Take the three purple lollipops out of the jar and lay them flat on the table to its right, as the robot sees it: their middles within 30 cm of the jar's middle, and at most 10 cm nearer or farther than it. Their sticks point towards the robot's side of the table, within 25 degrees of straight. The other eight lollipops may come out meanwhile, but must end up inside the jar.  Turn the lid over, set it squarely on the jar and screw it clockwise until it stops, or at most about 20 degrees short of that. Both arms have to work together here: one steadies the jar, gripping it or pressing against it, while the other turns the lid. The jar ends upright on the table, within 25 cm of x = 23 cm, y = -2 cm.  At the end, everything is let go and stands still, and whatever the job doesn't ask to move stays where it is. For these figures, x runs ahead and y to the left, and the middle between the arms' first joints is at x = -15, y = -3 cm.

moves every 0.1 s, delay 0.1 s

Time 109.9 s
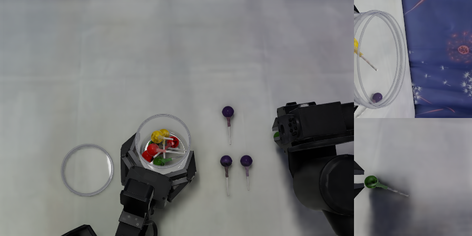C573 R552702304492598516513517402012e590650217 L498702303532518593594501467099e423651208

R508499502494514508500
R505500502496509505500
R505500502497508504500
R505500500495510506500e510495508
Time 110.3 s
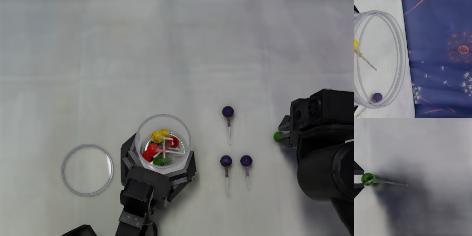C573 R554702304484598510494509401012e591650220 L498702303532518593594501467099e423651208

R506500501495510506500e511495509
R507499503497508504500
R505500501497508504500
R503500501498505502500
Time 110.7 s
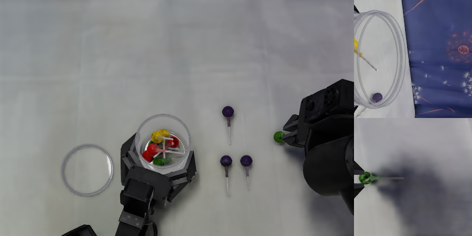C573 R557702303478597506481502402012e593648222 L498702303532518593594501467099e423651208

Re506497504
Re506497504
hold
hold
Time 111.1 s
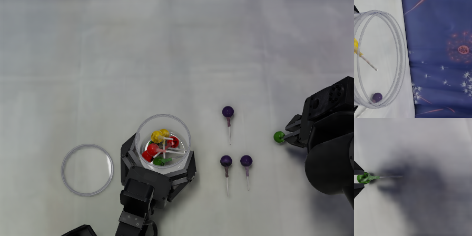C573 R557702303477597505478500402012e595648223 L498702303532518593594501467099e423651208

hold
hold
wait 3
R506503499501499503500
R513506497501499506500
